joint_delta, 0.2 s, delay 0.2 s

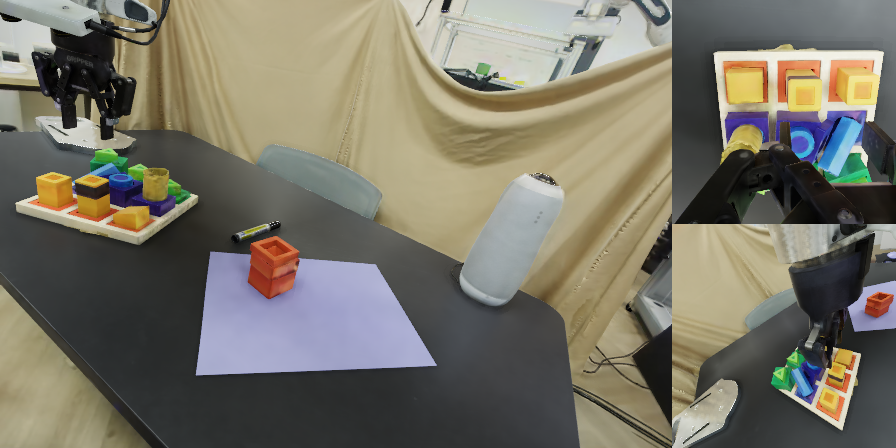R joints -43 21 76 -138 -33 141 29, 400 283 160, 0 2 -100, -48 87 2, 57. Camera 147 -323 347, 81 42 -41, 54 -80 25

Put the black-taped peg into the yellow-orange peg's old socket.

R499502505516509476490499
